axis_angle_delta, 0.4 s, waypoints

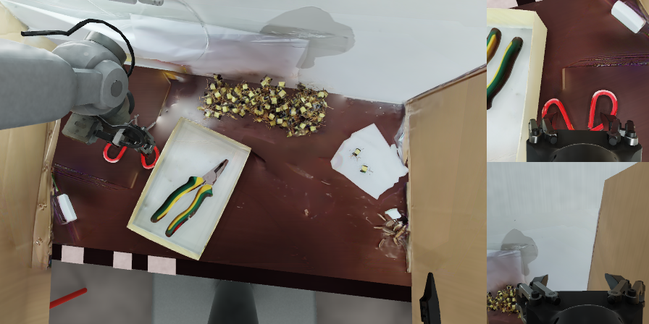R 200 -304 280, 98 -8 -18, -8 -100 -1, 89. L 415 211 10, -22 8 -97, 36 93 0, 69. Camera 300 -12 717, 12 -2 -99, -1 -100 2

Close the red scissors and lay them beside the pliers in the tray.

right position: 0.0 0.1 0.0; rotation: 0.07 -0.46 -0.88 0.2
left position: 0.1 0.0 -0.2; rotation: -0.11 -0.74 -0.66 0.8; gripper: 6.9
